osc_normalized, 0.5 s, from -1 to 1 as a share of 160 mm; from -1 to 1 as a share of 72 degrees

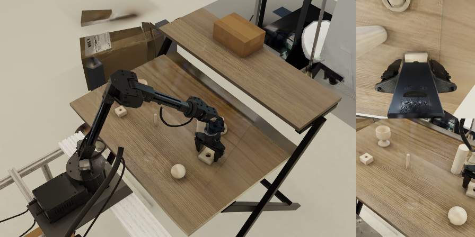R 320 -150 23, 0 0 -100, 23 -97 0, 50. Camera -228 -669 993, 43 52 -74, 77 -64 0

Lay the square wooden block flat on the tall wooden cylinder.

[0.003, 0.000, -0.054, -0.001, 0.002, 0.000, -0.82]
